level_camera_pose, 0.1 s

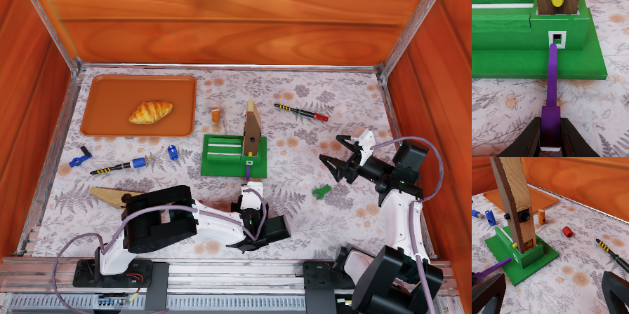R 272 745 432, -72 25 65, 67 1 74, 77. L 61 919 371, 2 50 87, 100 2 -3, 14. Camera 957, 2 88 48, 100 -3 0
R568686358428525565567501574077 L515730343502550587600502497014

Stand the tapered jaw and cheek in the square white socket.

R568686358428525565567501574078 L516730343503550586600500496000
